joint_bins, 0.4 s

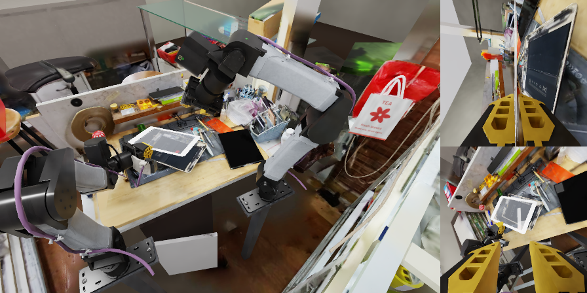R joints 51 71 93 -79 19 78, 208 -87 325, 58 19 -79, -39 -79 -47, 40. L joints -12 85 24 37 50 102, 302 71 127, 43 -86 -26, -22 18 -96, 3. Camera -266 75 682, 61 -32 -73, -45 -89 1

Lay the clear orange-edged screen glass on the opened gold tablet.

130 128 128 128 130 130 110 133 139 130 128 135 141 0
